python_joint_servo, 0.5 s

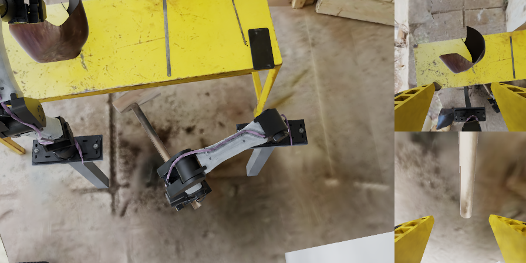R joints 112 188 80 22 3 84, -99 -47 -401, 1 9 -100, 47 -88 -7, 94. L joints 12 77 98 -83 6 11, 277 349 313, 48 0 -88, -2 -100 -1, 94. Camera -376 -51 1208, 32 -3 -95, -8 -100 0
right.servo_j([1.959, 3.274, 1.392, 0.390, 0.047, 1.467])
right.gripper.move(0.094)
left.servo_j([0.203, 1.344, 1.704, -1.445, 0.102, 0.194])
left.gripper.move(0.094)

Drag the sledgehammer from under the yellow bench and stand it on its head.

right.servo_j([1.974, 3.322, 1.428, 0.362, 0.080, 1.485])
